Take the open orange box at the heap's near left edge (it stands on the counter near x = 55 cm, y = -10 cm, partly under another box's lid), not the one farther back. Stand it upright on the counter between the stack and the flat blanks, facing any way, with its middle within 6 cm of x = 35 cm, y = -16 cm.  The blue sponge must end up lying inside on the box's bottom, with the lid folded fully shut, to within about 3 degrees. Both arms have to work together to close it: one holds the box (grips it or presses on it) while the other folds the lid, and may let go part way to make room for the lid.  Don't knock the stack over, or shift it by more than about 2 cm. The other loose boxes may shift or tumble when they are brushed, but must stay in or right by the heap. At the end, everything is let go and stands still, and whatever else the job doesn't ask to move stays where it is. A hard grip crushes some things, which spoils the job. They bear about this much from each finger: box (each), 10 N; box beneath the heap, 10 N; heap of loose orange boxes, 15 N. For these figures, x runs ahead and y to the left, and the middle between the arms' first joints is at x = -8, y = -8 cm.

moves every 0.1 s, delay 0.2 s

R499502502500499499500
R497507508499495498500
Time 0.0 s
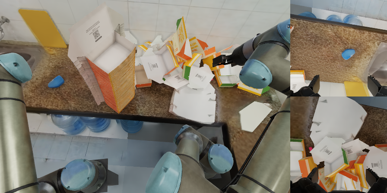C559 R594629369493589545401498490088 L373624349494587549401499490087

R492516518498489496500
R485526528497483494500
R476535535497478491500
R466543540496474489500
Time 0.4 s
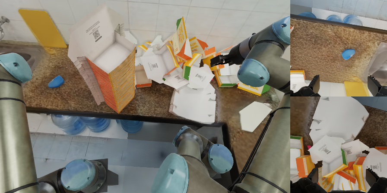C559 R592633374492590543402502479088 L373624349494587549401499490087

R453552543496470488500
R440559542497468487500
R428565537498467486500
R417569529499466486500
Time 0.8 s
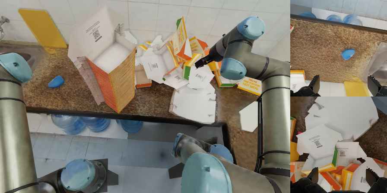C559 R576651389492593536417514446088 L373624349494587549401499490087

R410571518499466486500
R407571506500466486500
R409569495501468487500
R415564486502471488500
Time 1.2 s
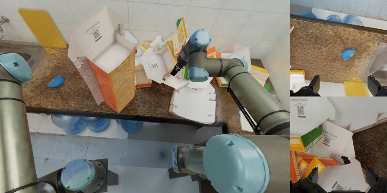C559 R545675397494594532451525417088 L373624349494587549401499490087

R426556480502475490500
R439547478503479491500
R455536480502484493500
R472522486501490496500
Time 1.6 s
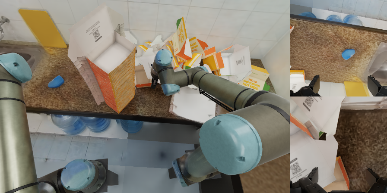C559 R517696391496594533485532407088 L373624349494587549401499490087

R488510493500496498500
R497503498
hold
hold
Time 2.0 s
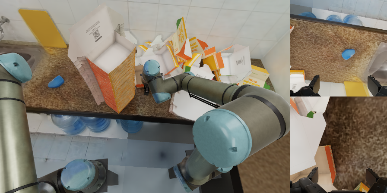C559 R510702388496594534494534406088 L373624349494587549401499490087

hold
R497503505499497501460
R494505510499495502460
R491506513499493502460
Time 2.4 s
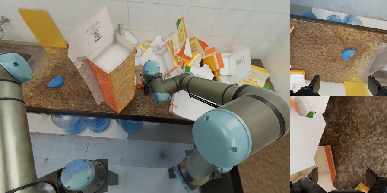C559 R510702388496594534494533406086 L373624349494587549401499490087

R491506513499494502460
R491507513498494502473
R492507513498495502481
R492508512499495501500
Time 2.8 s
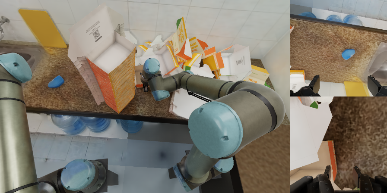C559 R506705392491595531501532405029 L373624349494587549401499490087

R493509511499495501500
R493510511499495501500
R494510510499496502500
R495510509
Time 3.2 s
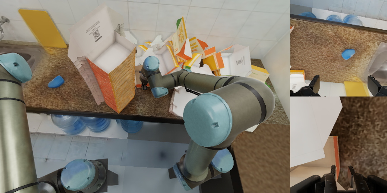C559 R504708396488595529507530405026 L373624349494587549401499490087

R496509508500498501500
R496508507
R497508506
R497508505
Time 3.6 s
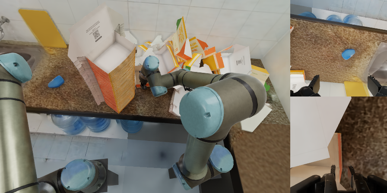C559 R502711399486595528509530405026 L373624349494587549401499490087

R498507504
R498506504
R498506504
R498506504
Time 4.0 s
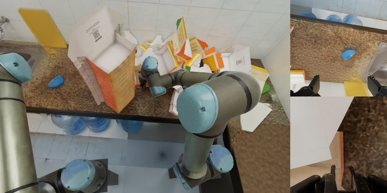C559 R501714400486595528509530405026 L373624349494587549401499490087

R498504503
R499503502
R499503501
R499504501
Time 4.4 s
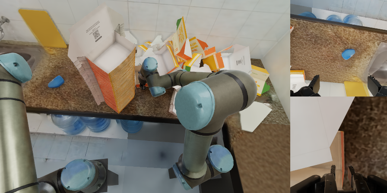C559 R501716401486595528509530405026 L373624349494587549401499490087

R499504501
R499504501
R500503501
R500503501
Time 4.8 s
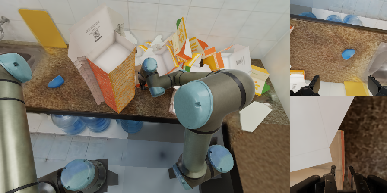C559 R501717402486595528509530405026 L373624349494587549401499490087

R500503501
R500503501
R500503501
R500503501
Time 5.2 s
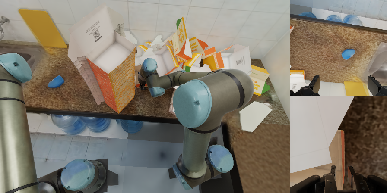C559 R501718402486595528509530405026 L373624349494587549401499490087

R500503501
R500503501
R500503501
R500503501
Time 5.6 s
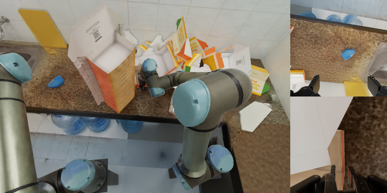C559 R500719402486595528509530405026 L373624349494587549401499490087

R500502501
hold
hold
hold
